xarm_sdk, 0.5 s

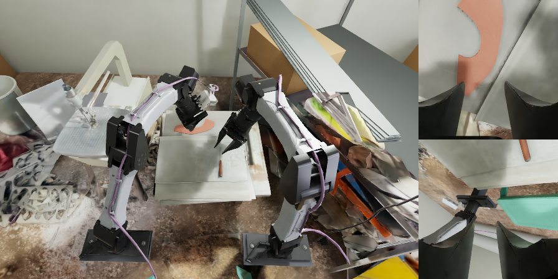R 274 -69 178, -11 46 -88, -49 -80 -35, 29. L 444 54 69, 15 -31 -94, -89 -45 1, 54. Camera -91 -28 811, 53 0 -85, 2 -100 1
right.set_servo_cartesian([273.9, -68.9, 177.5, -158.3, 18.4, -24.5])
right.set_gripper_position(287)
left.set_servo_cartesian([443.8, 53.9, 69.4, 179.6, -20.4, -63.1])
left.set_gripper_position(524)

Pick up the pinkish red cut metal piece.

right.set_servo_cartesian([275.7, -61.4, 178.3, -156.5, 25.7, -27.1])
right.set_gripper_position(289)
left.set_servo_cartesian([447.8, 39.5, 62.1, 179.5, -21.3, -70.7])
left.set_gripper_position(527)
